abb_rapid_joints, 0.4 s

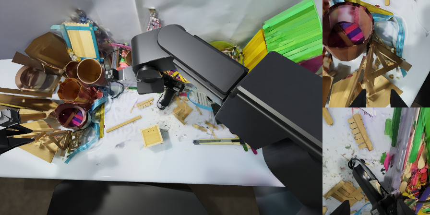R joints -82 14 95 -67 -67 49 71, 506 -29 156, 9 1 -100, 97 24 9, 41. L joints 81 -74 -98 128 77 -2 -58, 305 245 193, 19 -29 -94, -84 -54 0, 22. Camera 314 -85 603, 27 3 -96, 15 -99 1
T_ROB_R: MoveAbsJ [-82.2,14.2,94.7,-66.7,-67.1,48.6,70.8], vmax, fine, tool0;
T_ROB_R: g_MoveTo 41.0;
T_ROB_L: MoveAbsJ [80.8,-74.3,-98.1,128.0,76.8,-2.1,-58.1], vmax, fine, tool0;
T_ROB_L: g_MoveTo 21.5;

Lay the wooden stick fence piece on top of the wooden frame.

T_ROB_R: MoveAbsJ [-75.0,4.5,96.5,-54.3,-51.4,63.0,56.6], vmax, fine, tool0;
T_ROB_R: g_MoveTo 42.8;
T_ROB_L: g_MoveTo 22.0;
